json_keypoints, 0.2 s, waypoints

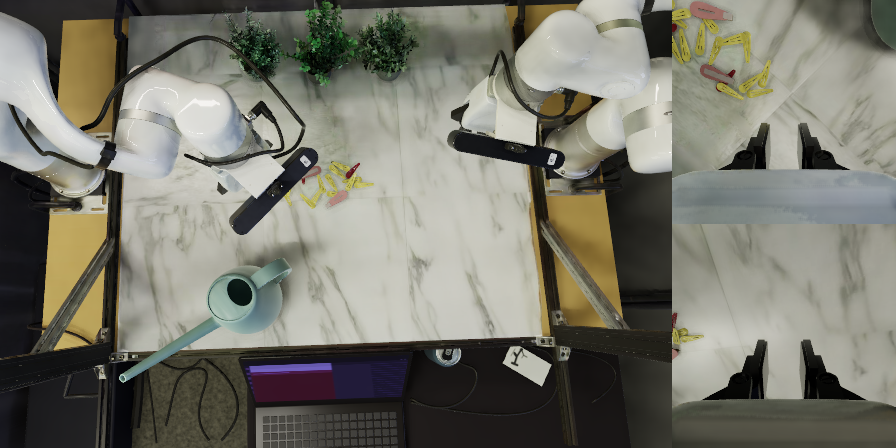R -7 -276 165, -5 12 -99, -18 -98 -11, 25. L -67 139 147, 0 -2 -100, -70 71 -1, 23. Camera -310 -8 967, 17 -1 -98, -4 -100 0
{"right": {"points": [-2.0, -290.4, 283.8, -3.3, -253.8, 167.3, -11.7, -297.8, 162.3]}, "left": {"points": [-67.3, 141.3, 267.1, -82.4, 154.8, 146.9, -52.1, 124.0, 147.4]}}

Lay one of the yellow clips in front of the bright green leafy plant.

{"right": {"points": [25.8, -300.9, 253.0, 25.7, -276.9, 133.4, 24.2, -321.1, 132.7]}, "left": {"points": [-83.8, 106.0, 215.4, -95.5, 123.7, 95.5, -72.4, 88.6, 95.4]}}
